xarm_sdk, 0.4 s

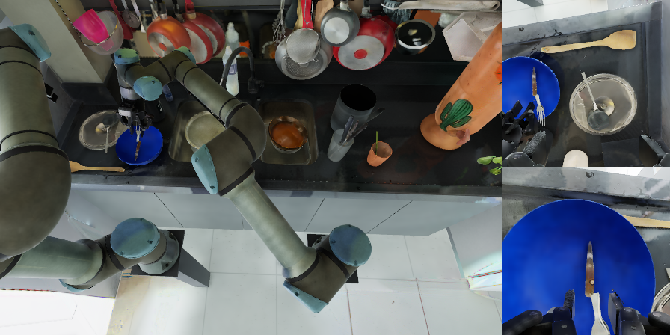R 448 451 94, -29 20 -94, 4 98 20, 35. L 384 629 355, 24 -4 -97, 17 99 0, 87. Camera -175 -47 972, 47 3 -88, 4 -100 -2
right.set_servo_cartesian([448.3, 450.7, 93.9, 168.1, -16.8, -178.8])
right.set_gripper_position(337)
left.set_servo_cartesian([384.5, 628.9, 355.5, 179.9, 13.8, 170.1])
left.set_gripper_position(844)

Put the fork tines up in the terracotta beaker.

right.set_servo_cartesian([433.5, 459.5, 58.1, 168.1, -16.8, -178.8])
right.set_gripper_position(341)
left.set_servo_cartesian([384.4, 628.9, 355.5, 179.9, 13.8, 170.0])
left.set_gripper_position(845)
